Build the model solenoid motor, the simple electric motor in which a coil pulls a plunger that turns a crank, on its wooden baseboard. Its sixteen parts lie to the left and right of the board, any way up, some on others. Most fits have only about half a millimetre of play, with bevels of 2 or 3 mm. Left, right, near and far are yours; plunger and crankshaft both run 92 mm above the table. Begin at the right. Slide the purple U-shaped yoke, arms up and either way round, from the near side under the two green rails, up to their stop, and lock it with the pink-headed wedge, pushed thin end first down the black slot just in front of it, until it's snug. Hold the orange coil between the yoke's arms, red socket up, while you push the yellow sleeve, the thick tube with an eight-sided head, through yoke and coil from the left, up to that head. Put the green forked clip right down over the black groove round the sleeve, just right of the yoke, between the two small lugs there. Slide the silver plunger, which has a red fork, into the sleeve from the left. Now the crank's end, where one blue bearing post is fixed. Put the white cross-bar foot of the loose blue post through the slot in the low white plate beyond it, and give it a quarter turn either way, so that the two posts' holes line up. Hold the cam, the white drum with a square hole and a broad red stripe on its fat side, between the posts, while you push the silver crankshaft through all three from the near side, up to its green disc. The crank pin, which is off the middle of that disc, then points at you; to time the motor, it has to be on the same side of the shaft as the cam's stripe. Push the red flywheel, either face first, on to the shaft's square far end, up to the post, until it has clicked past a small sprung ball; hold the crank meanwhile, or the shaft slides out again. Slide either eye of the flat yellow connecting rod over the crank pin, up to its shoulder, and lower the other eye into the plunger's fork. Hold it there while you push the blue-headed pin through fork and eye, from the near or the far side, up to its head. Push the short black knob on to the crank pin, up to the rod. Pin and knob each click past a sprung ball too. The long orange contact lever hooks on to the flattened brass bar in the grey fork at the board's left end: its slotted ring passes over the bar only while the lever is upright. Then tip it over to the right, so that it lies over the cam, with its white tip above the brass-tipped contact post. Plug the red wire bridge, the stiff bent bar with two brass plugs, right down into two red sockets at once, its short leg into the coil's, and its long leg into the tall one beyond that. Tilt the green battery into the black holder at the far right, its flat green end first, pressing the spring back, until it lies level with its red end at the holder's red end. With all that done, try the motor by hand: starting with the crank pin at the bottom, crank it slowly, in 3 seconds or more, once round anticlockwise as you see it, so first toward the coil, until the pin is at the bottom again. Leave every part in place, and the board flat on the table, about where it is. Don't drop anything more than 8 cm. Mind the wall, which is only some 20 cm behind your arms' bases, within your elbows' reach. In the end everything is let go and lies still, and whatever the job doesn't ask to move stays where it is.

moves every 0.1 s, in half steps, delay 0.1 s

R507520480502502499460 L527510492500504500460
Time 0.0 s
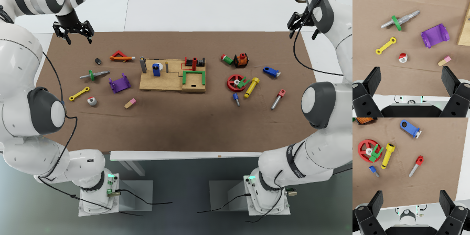C565 R626677422500599484599498488088e608626318 L390685425499600494600502505088e397625310

R513542461504504500460 L554520481500506500460
R520560441506506499460 L579530474502510499460
R517552440509504500460 L572526473502508499460
R516552429509506500460 L579524465503508498460
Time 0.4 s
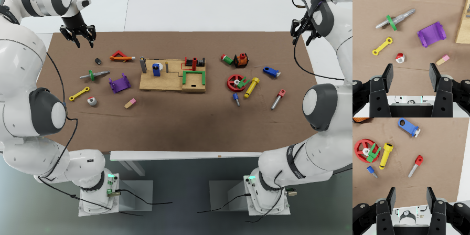C565 R628683420500599484599498486049e608625315 L396688425498600493600502501052e397625310

R517552424511506499460 L581520460505506497460
R519560419512506498472 L589522455506508499469
R517550431510506497488 L572518457506504499484
R517554428511506496500 L574520456506506499494
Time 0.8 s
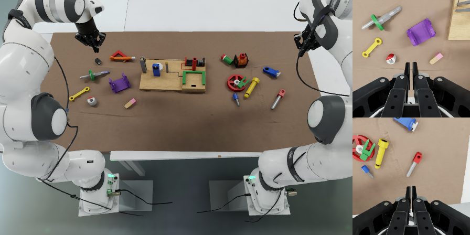C565 R631691412498599486599499484003e608623304 L407692422498600493600502495004e399624307

R519556428511506496500 L578522454505506497500
R522562424512506493500 L587526454505506497500
R520550434510506494500 L572520460503504498500
R519552432510506494500 L573520459503506498500
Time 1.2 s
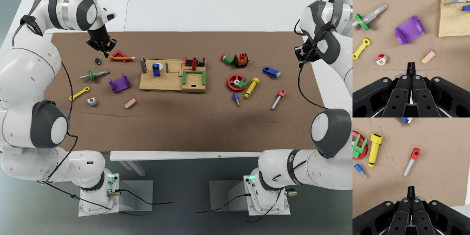C565 R633699403498599489598500482000e608623295 L418696418498600494600501491001e401624304

R521554431510506494500 L576520460505506497500
R523560426512508493500 L584524458505506497500
R520548436510506494500 L570518461505504497500
R518552437511506496500 L572520457504506500500
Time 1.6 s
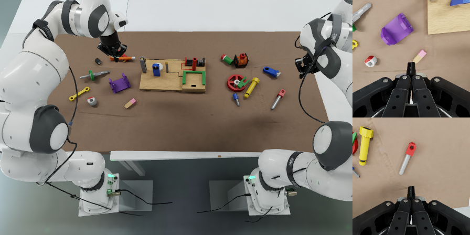C565 R636708395498600492598500479000e607623286 L429700415498600495599501486001e402624302

R518556437511506496500 L575520458505506497500
R522566433512506493500 L583524456505506497500
R519554444510504494500 L567518460505504497500
R515554448510504494500 L569518459503506498500
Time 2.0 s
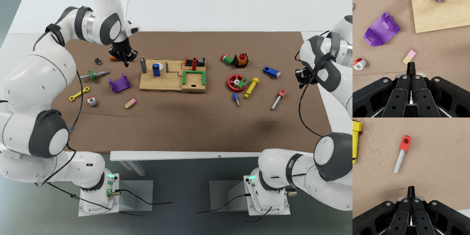C565 R638717388498600494597501476000e606625279 L440704411498600495598501481001e403624301

R513552454509502495500 L573520459503506498500
R514558455509502495500 L583522456505506497500
R514548463508502493500 L569518464505504497500
R512548468508502493500 L571522463503506498500
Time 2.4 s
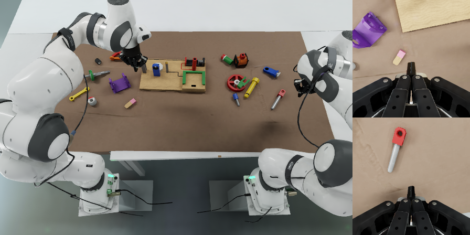C565 R639726382498600496597501474000e605626275 L451708407498600496597501476001e404624300

R511548471508500493500 L574522464503506498500
R511552471507500496500 L584526462503506496500
R511542475507500496500 L572524469503504496500
R512544477507500496500 L575528470501506497500
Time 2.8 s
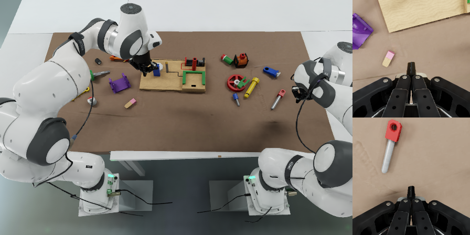C565 R640734379498600497596501473000e605626274 L461711402498600498596501472001e405624299

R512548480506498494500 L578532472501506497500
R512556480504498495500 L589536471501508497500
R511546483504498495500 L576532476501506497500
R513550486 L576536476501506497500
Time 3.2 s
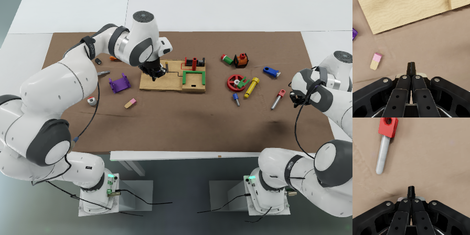C565 R641740377498600499596501473000e605626274 L470714399499600499595501468001e406624300

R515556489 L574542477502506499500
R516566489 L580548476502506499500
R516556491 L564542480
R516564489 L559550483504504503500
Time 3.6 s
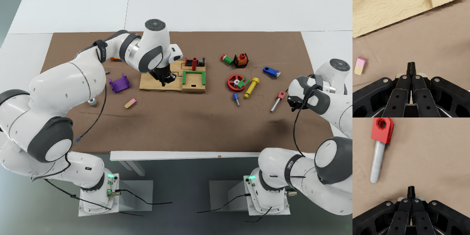C565 R640748375498600500596502472000e606625276 L482720394501600498593498464001e408625304

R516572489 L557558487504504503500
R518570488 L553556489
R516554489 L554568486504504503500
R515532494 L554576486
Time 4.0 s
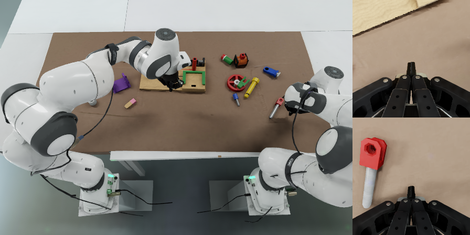C565 R641757374499600500596501472000e607624282 L490727391501600499592499462001e410626309

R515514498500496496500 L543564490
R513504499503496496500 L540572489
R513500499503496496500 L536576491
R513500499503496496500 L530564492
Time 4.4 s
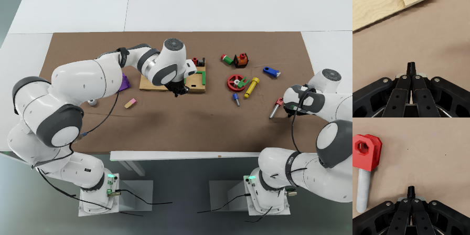C565 R641760373499600499596501472000e608624285 L496736390501600499592499460001e412627315

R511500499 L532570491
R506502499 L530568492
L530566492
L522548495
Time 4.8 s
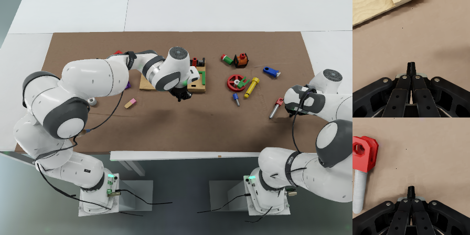C565 R643760373500600500596500473000e608624285 L500747388501600499592499460001e415630322

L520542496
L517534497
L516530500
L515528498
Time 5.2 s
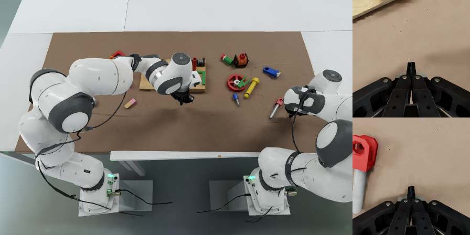C565 R643760373500600500596500474000e608624285 L502753387501600498592499460001e416632326

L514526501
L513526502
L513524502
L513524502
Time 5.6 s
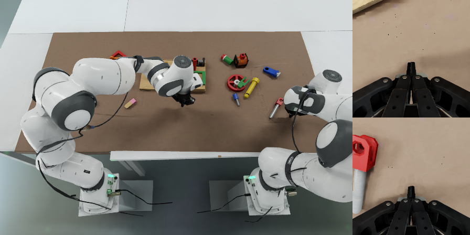C565 R643760373500600500596500474000e608624285 L504757386501600498592499460001e417633328

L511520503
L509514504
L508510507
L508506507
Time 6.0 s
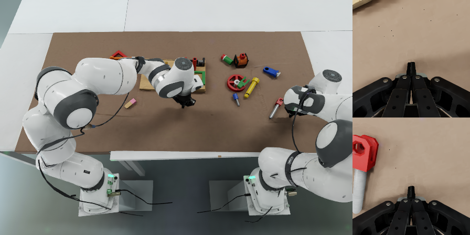C565 R643760373500600500596500474000e608624285 L504759386501600498592499460001e418634329

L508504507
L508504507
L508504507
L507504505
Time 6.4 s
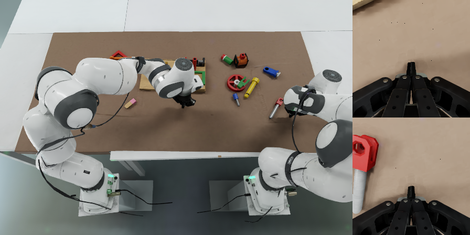C565 R643760373500600500596500474000e608624285 L504759386500600499592499460001e418634330

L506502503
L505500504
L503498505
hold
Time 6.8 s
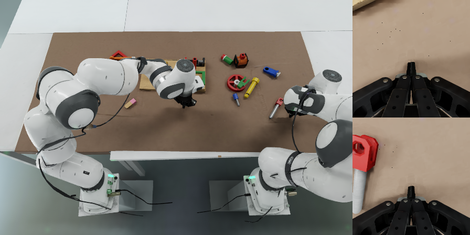C565 R643760373500600500596500474000e608624285 L505760387500600500592500461001e419635330

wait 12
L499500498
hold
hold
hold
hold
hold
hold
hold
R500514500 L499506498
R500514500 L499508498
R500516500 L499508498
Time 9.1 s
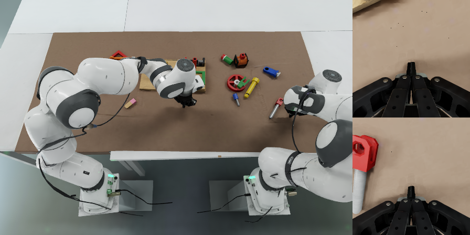C565 R643760373500600500596500474000e608624285 L505760387500600500592500461001e419635330

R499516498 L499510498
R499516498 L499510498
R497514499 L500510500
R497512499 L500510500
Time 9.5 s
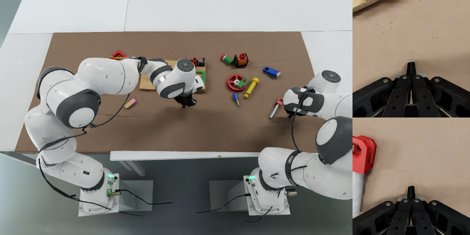C565 R643761373500600500596500474000e608623287 L505760387500600500592500461001e419635330

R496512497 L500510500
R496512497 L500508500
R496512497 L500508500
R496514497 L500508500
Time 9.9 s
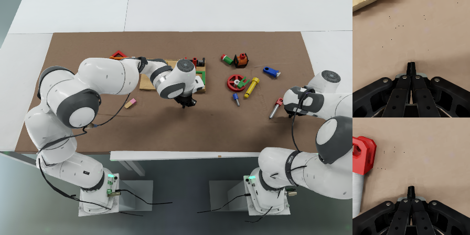C565 R643761373500600500596500474000e608623287 L505761387499600500592501460001e419635331

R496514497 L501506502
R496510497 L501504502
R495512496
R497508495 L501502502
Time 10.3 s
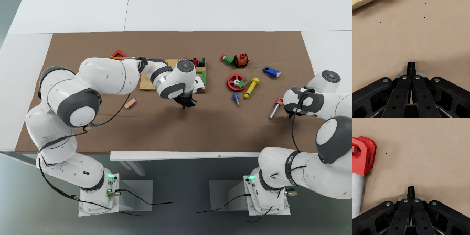C565 R643761373501600500596500474000e608623287 L505762387500600500592500460001e419636331

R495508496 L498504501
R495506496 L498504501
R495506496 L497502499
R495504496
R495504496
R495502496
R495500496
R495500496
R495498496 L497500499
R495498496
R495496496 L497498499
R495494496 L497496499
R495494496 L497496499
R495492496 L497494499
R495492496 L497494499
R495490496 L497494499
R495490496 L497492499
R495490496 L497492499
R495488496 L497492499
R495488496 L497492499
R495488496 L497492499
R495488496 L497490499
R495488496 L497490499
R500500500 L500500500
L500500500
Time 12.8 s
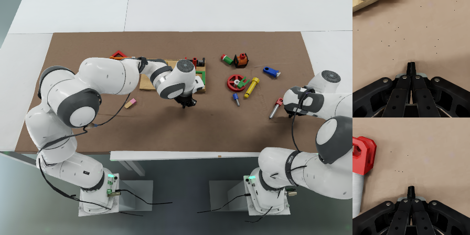C565 R643761373500600500596500474000e608623287 L505761387500600500592500461001e419636331

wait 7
R500460500 L501464497
R500420500 L502426499
R516384496502508499500 L485392502500492500500
R528362493504518500500 L468370504500486500500
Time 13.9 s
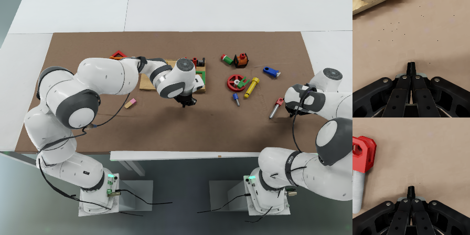C565 R644758373500600498596500473000e608624284 L505758387500600501592500462001e418634329

R548378483506526499500 L445384508500480500500
R563404474506530499500 L426408511498478501500
R573430471503532498500 L413436512497476499500
R557456475502526499500 L428466506496480500500
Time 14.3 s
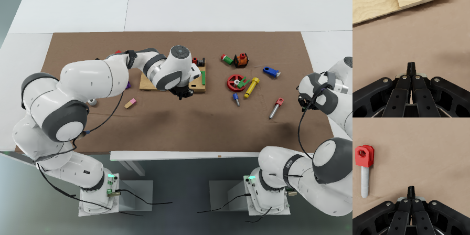C565 R651740372500600500592500462000e604626273 L499741389500600502596500472001e414629318

R561466478500526500500 L423476506496482500500
R568468478500526500500 L421476505496482500500
R582466475499530498500 L413472507497480499500
R571474479499524498500 L426474507498484501500
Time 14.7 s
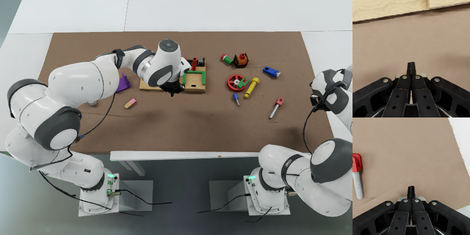C565 R661735368499600501586501449000e602627272 L489737392500600501599500483001e411626312

R571478479498526497500 L421472505498484501500
R572482481496528497500 L418470505498484501500
R578482480495532498500 L407470506497482499500
R562488484495526498500 L425476505497486499500
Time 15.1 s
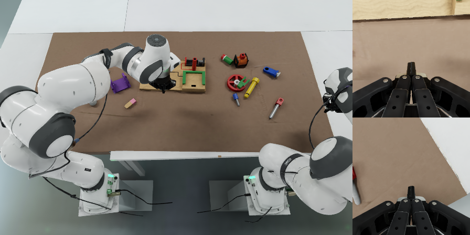C565 R670730365499600503578502438000e602627272 L478733394500600501600500493001e408625306

R543496490495516498500 L422478504497486499500
R523504496495508498500 L420478504497486499500
R513506499495504498500 L411478504497484499500
R511506499 L429482503497488499500
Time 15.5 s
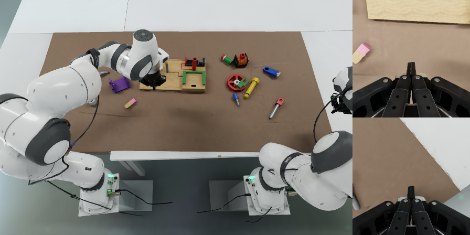C565 R675728363499600502573502432000e602626275 L467729397500600501600500502001e406624300

R509504500 L426480502499488498500
R509502500 L423480502499486498500
R508502498 L411478504497484499500
R506500499 L428484501497488499500
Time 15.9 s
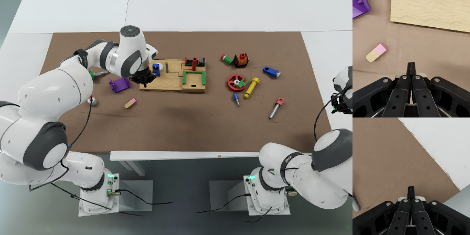C565 R676729364499600501572502431000e603626276 L456727399500600501599500511001e404624296

R503500498 L426482502497488499500
L424484503497486499500
L414482507497484499500
L431486504497488499500
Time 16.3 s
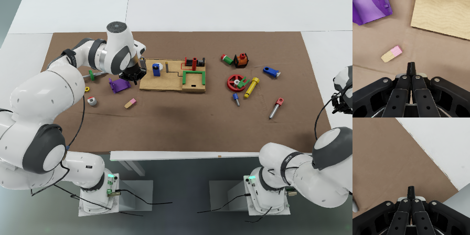C565 R677729363500600500572500431000e603625277 L444724401500600501598500519001e403624293

L429484503497488499500
L424484503497486499500
L413482505497484499500
L430486502499488498500
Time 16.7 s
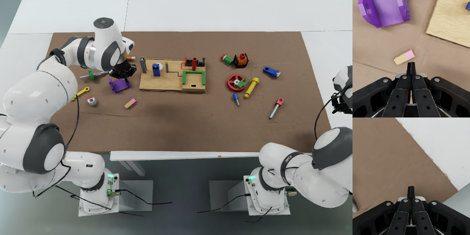C565 R677729364500600500572500431000e603625277 L433722403500600501596500528001e402624291

L427486504499486498500
L424484503498484501500
L412482506498482501500
L431486504498486501500
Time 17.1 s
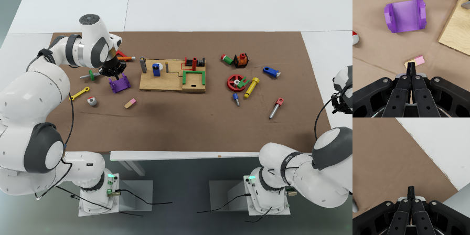C565 R677729364500600500572500431000e603625277 L422720405501600501593499536001e401624290

L426484507498484501500
L424482508497482502500
L418482509497480502500
L428480510497482504500
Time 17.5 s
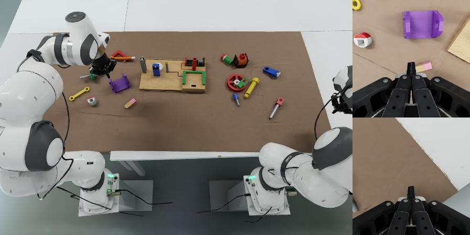C565 R677729364500600500572500431000e603625277 L412718407502600501589498545001e401624289

L437480510497482504500
L448480509497484504500
L455482509496484505500
L459484509496484505500
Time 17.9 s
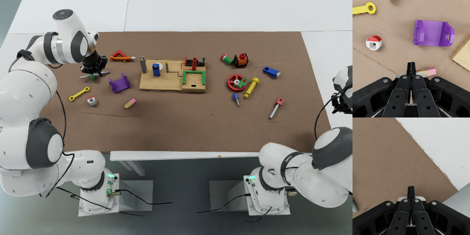C565 R677729363500600500572500431000e603625277 L403716408503600501585497552001e400624290

L464486509497486506500
L466488510497488506500
L468490509497490506500
L467490507497490506500
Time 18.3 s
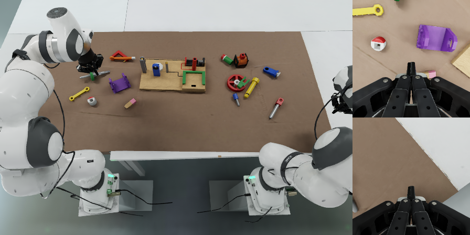C565 R677729363500600500572500431000e603625277 L400715409503600502582496558001e400624290

L465492508494490506500
L470492508494492506500
L476494506495494507500
L482496508497496506500
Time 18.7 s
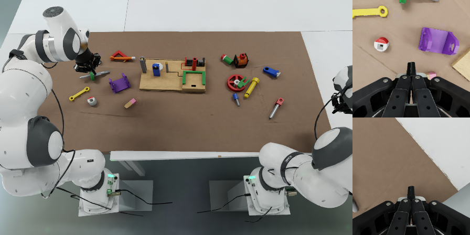C565 R677729363500600500572500431000e603625276 L397714409503600502579496561001e400624290

L486498508497498506500
L486498508497498506500
L486498508497498506500
L488498507496498505500
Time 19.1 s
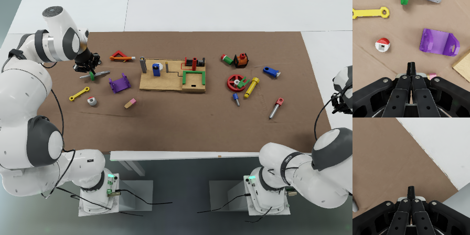C565 R677729363500600500572500431000e603625276 L396714409502600502579497561001e400624290

L493500508
L498502508
L502506508
L503506505
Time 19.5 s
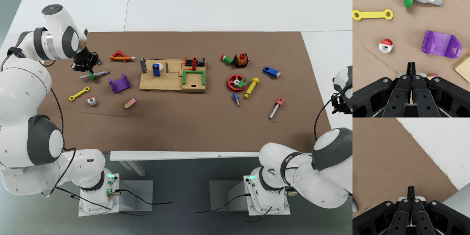C565 R677729363500600500572500431000e603625276 L395713409501600501578499562001e400624291

L501504502
hold
hold
L501496497
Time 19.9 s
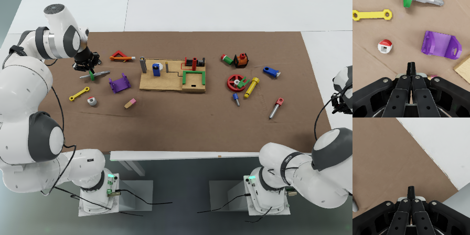C565 R677729363500600500572500431000e603625276 L395714410501600500578500562001e400623292

L501496497
L501498497
L501498497
L500498496
L500498496
L500498496
L500498496
L501498497
L501498497
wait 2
L519516510500510500532
L540536523500518500532
L555550533500526500530
L554578539500526500518
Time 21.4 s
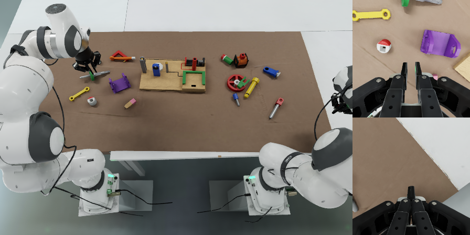C565 R677729363500600500572500431000e603625276 L396714410500600500580500561014e400623293

L546600541500524500506
L535612538500520500500
L527614533499516498500
L522604527499512498500
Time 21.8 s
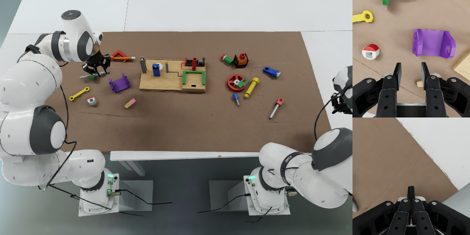C565 R677729363500600500572500431000e603625276 L404725414499600500586500552033e400624299

L516588521499510498500
L512574518502508499500
L511562515502506499500
L510554513502506499500
